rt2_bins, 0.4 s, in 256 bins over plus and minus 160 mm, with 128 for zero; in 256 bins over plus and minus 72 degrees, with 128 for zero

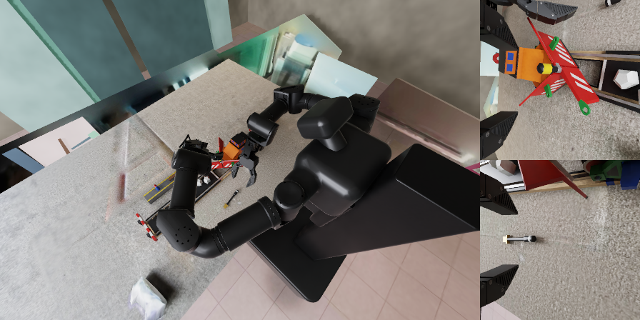R 263 175 86, -6 47 -88, -99 -16 -1, 81. L 449 177 200, 14 -70 -70, 98 20 0, 93. Camera -38 468 996, 38 -36 -85, -70 -71 -1

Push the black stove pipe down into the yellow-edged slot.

0 130 131 119 127 128 128 64 128 128 128 128 128 128 35
